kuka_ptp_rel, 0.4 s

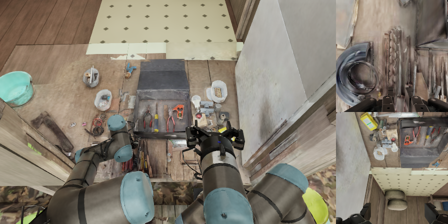R joints 129 -150 112 -102 -128 24, 146 -164 566, 86 -10 -50, 9 100 -5, 87. L joints -73 -74 -152 -44 90 -165, 283 190 27, 0 0 -100, 4 -100 0, 23. Camera -145 -39 1086, 54 1 -84, 0 -100 -1

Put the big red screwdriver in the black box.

L: PTP_REL {A1 1.94, A2 6.28, A3 -3.25, A4 -2.94, A5 0.00, A6 1.71}
L: GRIP(22.8)
